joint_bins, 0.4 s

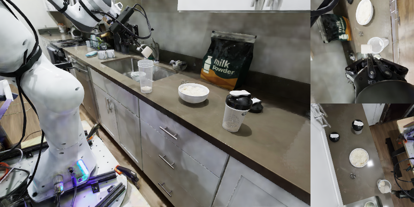R joints 11 -23 24 -140 -37 143 -14, 475 250 277, 65 -16 -75, -72 17 -67, 3. Camera -23 -494 432, 55 66 -51, 77 -64 0

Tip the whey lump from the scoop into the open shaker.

128 128 128 127 128 129 127 1
